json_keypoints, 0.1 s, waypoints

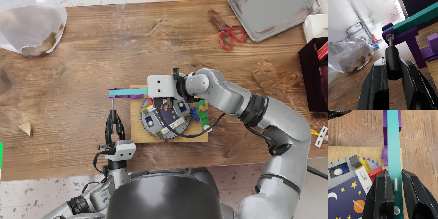R 305 27 152, 18 69 -70, 97 0 25, 14. L 240 139 126, 99 6 10, 10 -88 -47, 16. Camera 106 9 737, 24 -1 -97, -5 -100 0
{"right": {"points": [283.5, -56.3, 236.2, 288.8, 26.9, 148.2, 321.5, 26.7, 156.5]}, "left": {"points": [121.4, 131.8, 113.6, 242.3, 123.5, 117.7, 238.7, 154.9, 134.4]}}

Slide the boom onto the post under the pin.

{"right": {"points": [283.9, -56.6, 236.6, 295.5, 26.3, 150.0, 314.9, 26.2, 154.8]}, "left": {"points": [127.0, 130.6, 114.1, 247.1, 130.2, 122.7, 244.8, 147.8, 132.0]}}
